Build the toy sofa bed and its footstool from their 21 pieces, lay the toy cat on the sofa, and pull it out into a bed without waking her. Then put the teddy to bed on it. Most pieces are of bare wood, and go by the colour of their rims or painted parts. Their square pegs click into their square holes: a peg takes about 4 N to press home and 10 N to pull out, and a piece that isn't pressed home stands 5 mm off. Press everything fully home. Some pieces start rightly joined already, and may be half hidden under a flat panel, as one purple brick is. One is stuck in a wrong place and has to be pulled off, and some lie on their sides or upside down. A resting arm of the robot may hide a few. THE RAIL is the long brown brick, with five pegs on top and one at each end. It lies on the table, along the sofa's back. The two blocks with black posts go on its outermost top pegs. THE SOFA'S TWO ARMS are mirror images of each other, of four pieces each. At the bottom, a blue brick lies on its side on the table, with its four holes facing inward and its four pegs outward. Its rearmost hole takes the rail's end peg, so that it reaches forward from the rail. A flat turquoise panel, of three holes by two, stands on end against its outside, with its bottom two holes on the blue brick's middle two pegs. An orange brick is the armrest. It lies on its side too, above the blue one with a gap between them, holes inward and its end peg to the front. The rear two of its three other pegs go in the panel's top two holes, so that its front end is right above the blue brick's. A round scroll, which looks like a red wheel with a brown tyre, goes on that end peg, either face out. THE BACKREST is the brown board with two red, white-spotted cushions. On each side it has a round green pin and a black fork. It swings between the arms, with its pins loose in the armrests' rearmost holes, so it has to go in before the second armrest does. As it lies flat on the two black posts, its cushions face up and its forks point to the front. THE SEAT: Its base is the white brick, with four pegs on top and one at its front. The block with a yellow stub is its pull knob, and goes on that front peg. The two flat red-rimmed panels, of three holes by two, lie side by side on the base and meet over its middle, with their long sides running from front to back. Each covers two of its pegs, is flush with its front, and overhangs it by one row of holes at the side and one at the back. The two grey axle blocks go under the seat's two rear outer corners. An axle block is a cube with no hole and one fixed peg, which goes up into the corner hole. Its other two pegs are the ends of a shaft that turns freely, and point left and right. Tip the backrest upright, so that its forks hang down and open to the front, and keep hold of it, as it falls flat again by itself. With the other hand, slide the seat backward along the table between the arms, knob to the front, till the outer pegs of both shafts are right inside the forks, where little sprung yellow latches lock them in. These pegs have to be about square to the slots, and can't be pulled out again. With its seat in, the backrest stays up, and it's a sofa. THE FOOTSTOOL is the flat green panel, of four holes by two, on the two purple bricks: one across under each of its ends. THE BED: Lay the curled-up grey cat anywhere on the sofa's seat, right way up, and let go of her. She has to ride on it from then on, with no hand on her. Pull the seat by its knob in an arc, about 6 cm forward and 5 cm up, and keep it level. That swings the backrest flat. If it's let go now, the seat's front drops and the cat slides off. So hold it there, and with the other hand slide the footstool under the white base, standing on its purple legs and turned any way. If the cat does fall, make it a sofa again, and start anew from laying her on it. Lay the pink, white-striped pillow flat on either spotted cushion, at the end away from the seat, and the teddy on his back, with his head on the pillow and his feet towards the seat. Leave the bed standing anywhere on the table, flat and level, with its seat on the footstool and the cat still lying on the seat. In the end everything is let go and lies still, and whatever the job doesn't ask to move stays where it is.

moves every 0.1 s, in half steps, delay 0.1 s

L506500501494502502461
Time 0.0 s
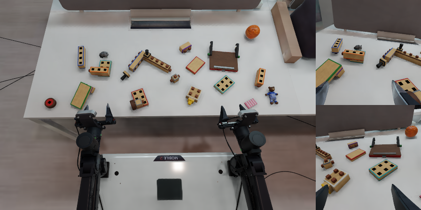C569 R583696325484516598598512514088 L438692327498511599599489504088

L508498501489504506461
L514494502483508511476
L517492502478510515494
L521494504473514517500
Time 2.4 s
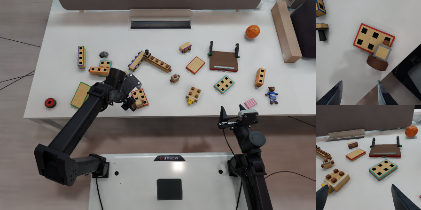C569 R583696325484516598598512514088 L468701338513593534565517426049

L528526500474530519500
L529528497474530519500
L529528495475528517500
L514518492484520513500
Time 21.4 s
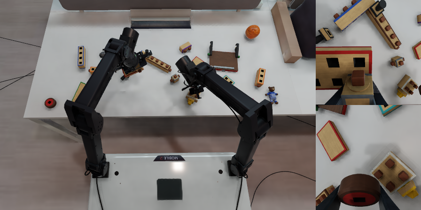C569 R547706360519590540524536410051 L481689369519593531592472527031

R525526516484528528490
R524526514484528528490
R523524515486528527490
R521524516486528527490
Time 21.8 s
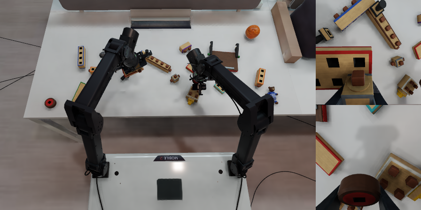C569 R552711364508595530500530405051 L481689369519593531592472527031

R522526518484530528490
R522526518484530528490
R523526515484528528490
R521526516485528530490
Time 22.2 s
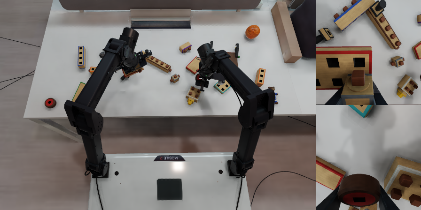C569 R557716368496598521477520405051 L481689369519593531592472527031

R522526518485528530490
R518526516487526526490
R514524512489522522490
R508516507493514516490
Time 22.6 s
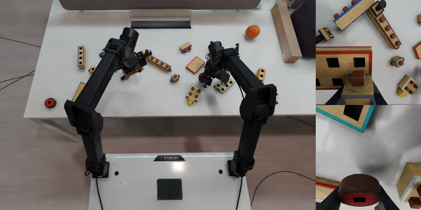C569 R562721372483597516458508409051 L481689369519593531592472527031

R503516503495508509490
R499518498495504507490
R498520494495504504490
R499520493494504502490
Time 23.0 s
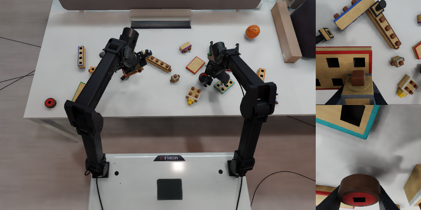C569 R562724373478596516453504412051 L481689369519593531592472527031

R502518496494502502490
R501514494
R498510494
R498508494
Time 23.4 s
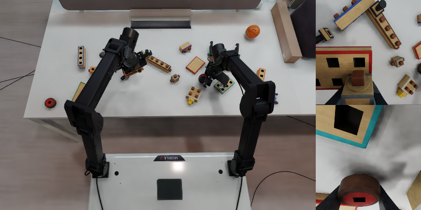C569 R563727374477596515452503412051 L481689369519593531592472527031

R499510493
R498512491
R498508491
R498506491
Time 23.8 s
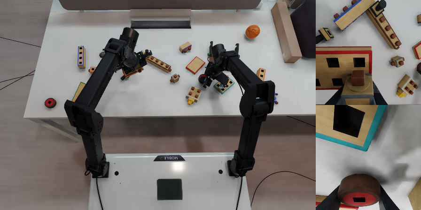C569 R563728374477596515452503412051 L481689369519593531592472527031

R498504491
R498504491
R498504491
R498502491
R499502493
R499502493
R499502496
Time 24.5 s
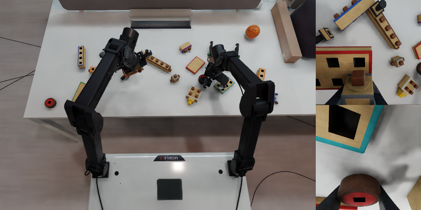C569 R563728373477596514452502412051 L481689369519593531592472527031

hold
hold
R500502497500500500520 L503500500507504502490
R499502498500500500520 L506500501511510504490
R499502498500500500516 L508496504521516506490
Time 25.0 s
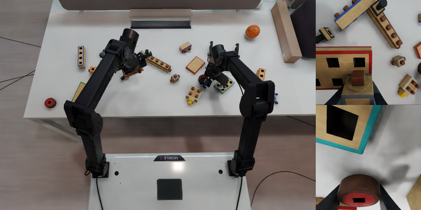C569 R562728373477596514452501412060 L481690369518593532593473525031

R501498504 L508496507528518509490
R505482503 L507494505532520511490
R508464501 L508494507536524512490
R512450498 L509494505536524512490
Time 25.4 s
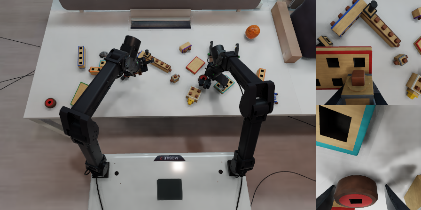C569 R562728372477596513452500412069 L482691368517589543597476510031

R510444497 L511492507537524514490
R510446497 L511492507537524514490
R511448494 L509490508538526513490
R494456492501494504512 L509490508538526513490
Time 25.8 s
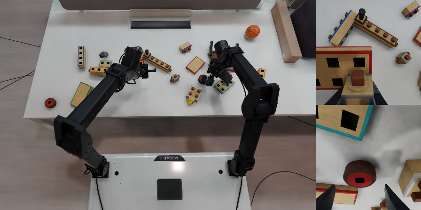C569 R564719372477596513452500413069 L484691366518580557598485490031

R477462490502490509512 L511488507538524513490
R456460484504482517506 L513488507538524513490
R444450478505476522500 L513488507538524513490
R440442476507474525500 L511486507537524511490
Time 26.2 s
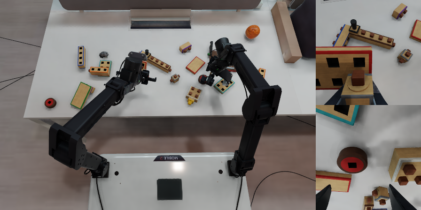C569 R559713369470595511458497409081 L485691365522569569596498472031

R439442475507474525500 L511486507534522511490
R452454482506480521500 L511484507528518506490
R452454482505478519500 L512486506526518507490
R447448479505476522500 L511486504529520507490
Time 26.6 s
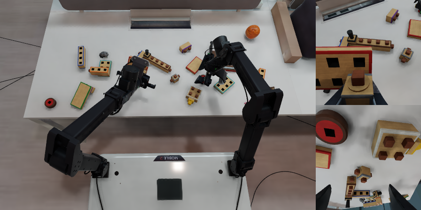C569 R549705366456589508471495404081 L486691365526558577591511460031

R454454481503480520500 L511486504525516506490
R452454479505480522500 L514484504527518504490
R448446477506476523500 L513484503531520506490
R452452479506478521500 L513486503525518506490
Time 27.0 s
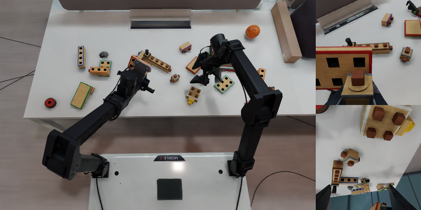C569 R541698362445583503484493402081 L487691364532549581585522453031

R451452478505478522500 L513484503528518506490
R447448476504478525500 L511484501531520506490
R454456478505480522500 L511484501525518506490
R454458478503478520500 L511480501528518506490
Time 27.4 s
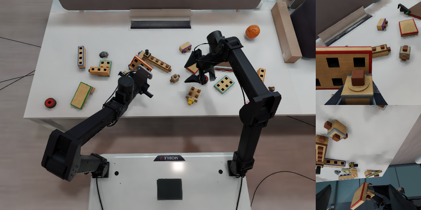C569 R532690359434575498498495400081 L489692363538540583578534448031

R448454477503476523500 L513482500531520506490
R454458478502480522500 L510486500525518506490
R453456476502480522500 L513484500526520507490
R448452477503478523500 L512486498529522507490
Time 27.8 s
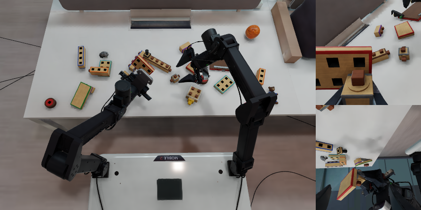C569 R523683355426567490511497401081 L490690362545531584570546445031

R454458478502480522500 L512488498525518506490
R453460474502478522500 L512486496528520506490
R450460473503478523500 L513486494532522508490
R461468477502484519500 L510488497523518507490
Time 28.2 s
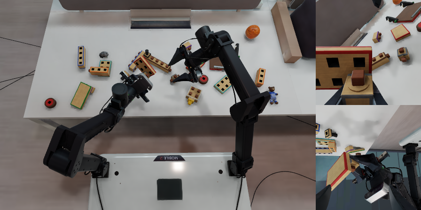C569 R514676352421558482523501403081 L491690361553522582561558445031

R465486482500490513500 L512486496526518507490
R465500485500494510500 L511488494530522509490
R471500490501496507500 L511490494523518507490
R485488494502498506500 L511486494526520507490
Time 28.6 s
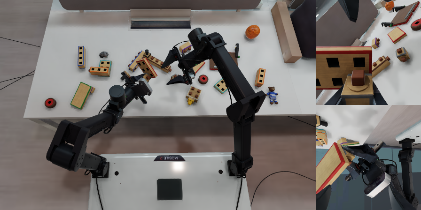C569 R508676348419554476529502404081 L492690359561514578551569448031

R496482498502500506500 L511488491533524509490
R499484498502500506500 L511492488536526512490
R499484498502500506500 L514488486538528513490
R499484498 L514488486538528513490
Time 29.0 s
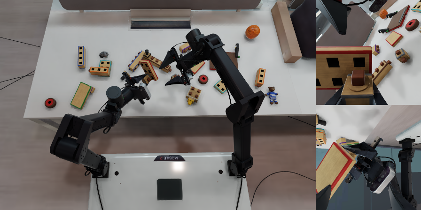C569 R507676348419554476529503404081 L494690358570507571538580454031

R499488498 L512490486538528513490
R499494498 L512492486537528514490
L512490486537528514490
L512492486537528514490
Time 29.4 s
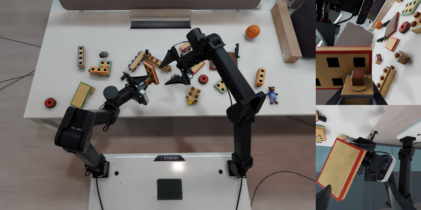C569 R507675348418552477529504405081 L496690355581500559524592468031

L512494486537526514490
L512496486536526512490
L509498485536528512490
L507498487534526511490
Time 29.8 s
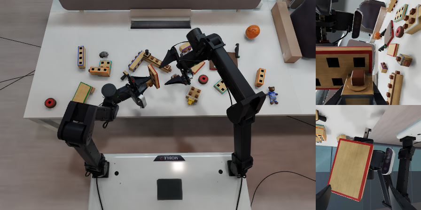C569 R507675348418552477529504404081 L498689353590497544511598485031

L507500487532524511490
L506500488526520510490
L502500490521516506490
L501504494511510504490
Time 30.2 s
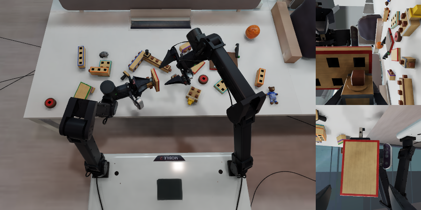C569 R507675348418552477529504404081 L499689350595496531504600502031

L500504497504504502490
hold
hold
hold
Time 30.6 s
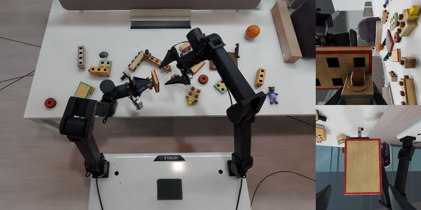C569 R507675348418552477529504404081 L499689350596496529502600505031

hold
R492504496
R484510493501500502500
R485508494
R485506497
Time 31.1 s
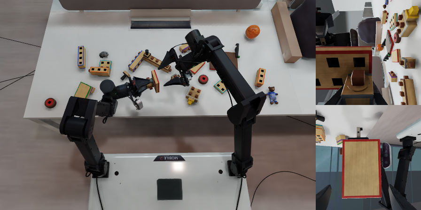C569 R505676347418552477530504405081 L499690350596496528502600505031

R486508498
R485510497
R490506500
R490506500
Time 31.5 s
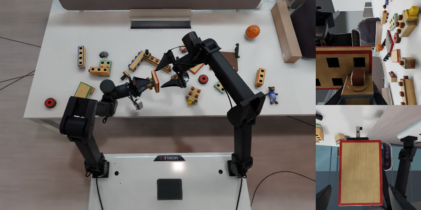C569 R502677346417551476530504405081 L499690350596496528503600505031

R490508500
R487510497
R489510499
R494506502
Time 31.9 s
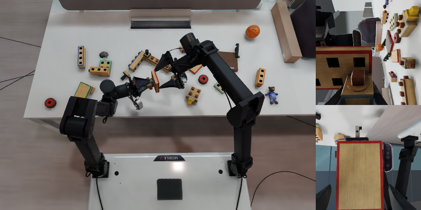C569 R500678345417551476530504405081 L499690350596496528503600505031

R498504504
R501504504
R501504504
R501504504502500499460
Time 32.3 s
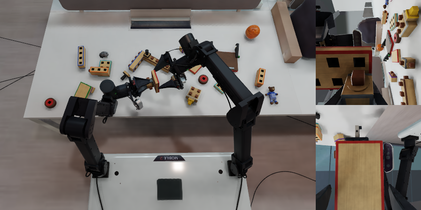C569 R500678345417551476530504405081 L499690350596496528503600505031

R500502503502500499460
R501502502502500499460
R501504502500500500460
R501504502500500500460
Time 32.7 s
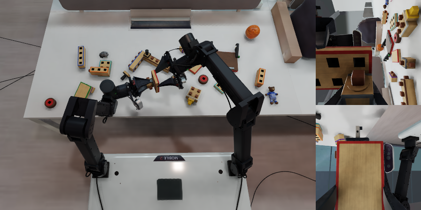C569 R500678345417551477530504405063 L499689350596496528503600505031

R501504502500500500460
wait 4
L500498500500500500514
L500498500500500500509
L500498500500500500506
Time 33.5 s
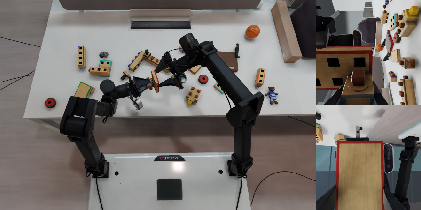C569 R500679346417551477529504405063 L499690350596496528503600505036

R497496500
R497496500 L479500494
R499496498 L462502487
R499496498 L452502485
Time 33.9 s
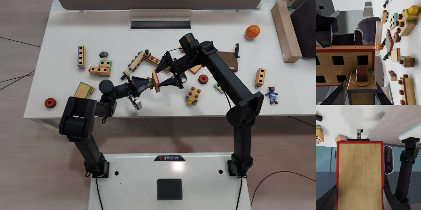C569 R500679346417552477529505404063 L496690349596496529503600505039

R499496498 L452502482
R503500500505500496490 L468502489493500498510
R507502502511498491490 L487502497486498496510
R515506506520498484490 L494504505478494495505
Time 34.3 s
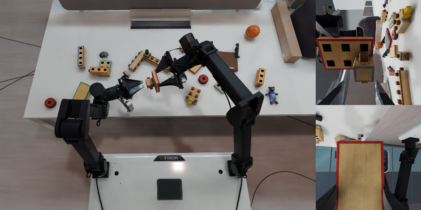C569 R500679346418553477530505405063 L488690348595496529503600503046

R522510511524496478490 L492506509469490494500
R531514513527496473490 L487508513461486493500
R534514514530494471490 L486512514457484491500
R538520513532492469490 L484514515457482491500
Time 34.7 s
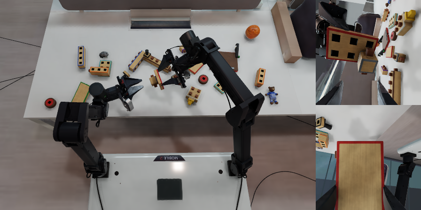C569 R504680348426565484534516407063 L487689349594498535508599486048

R540520514531490468490 L483514514456482490500
R541520516531488468490 L481514515456482490500
R541520516531488468490 L481516515456482490500
R540526514528486465490 L483516514456482490500
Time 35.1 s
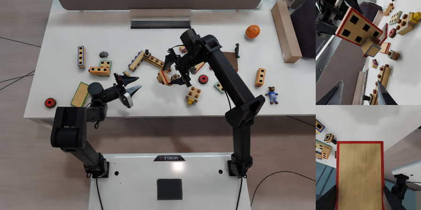C569 R511683351440580493544525414063 L484690352590502544516591463048

R541524516528486465490 L483516514457482488500
R541524516525486464490 L483516514457480488500
R543528519525486464490 L483516514458480490500
R543530519524486463490 L482516512458480490500
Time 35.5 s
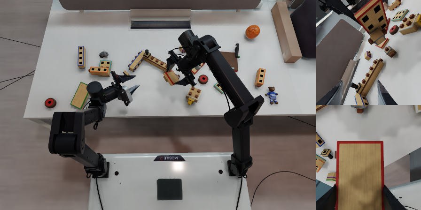C569 R518687353458591502558528423063 L481692354584508553528578444048

R543530519523486461490 L482516512457480488500
R543528519523484461490 L483514514460480489500
R545532520521484460490 L483514514460478489500
R544532523524484460490 L483514514460478489500
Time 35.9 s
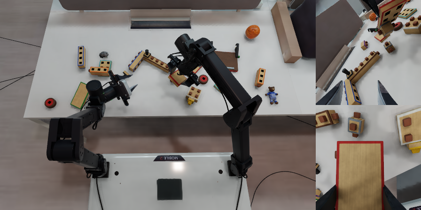C569 R525693355478597509571522433063 L478694357578517561541560431048

R543530527525484462490 L484512513460478489500
R542528530527486463490 L486512511462478487500
R542526533530486463490 L484514513463478489500
R542528530532486464490 L484514513463476489500
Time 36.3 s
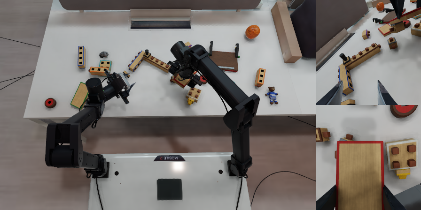C569 R532701359498598519582512444063 L474696360570526566555539426048

R542528530534486465490 L483512511463476489500
R541526526533488468490 L483512511463476489500
R540522524532490469490 L483514511464474490500
R532522521524492476490 L483514511464472490500
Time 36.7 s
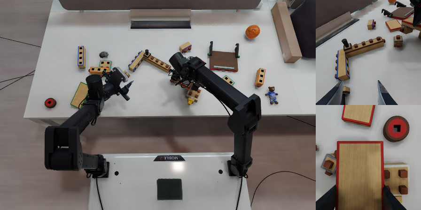C569 R539710361514593534589503454063 L471698363562537569568518429048

R523522520519496482490 L482512509466472489500
R517508515514500489490 L482512509466472489500
R512494511511502494490 L482512509467472491500
R509486511509502495490 L482512509467470491500
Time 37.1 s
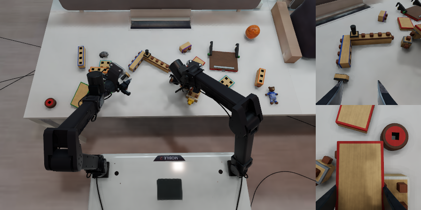C569 R541715362519589540591500458063 L468699365552548571581500441048

R510486510509502495490 L482514509467470491500
R512488508508502494490 L480518511468468492500
R511488507508502494490 L480518511468468492500
R508490507505502496490 L481516508469468494500
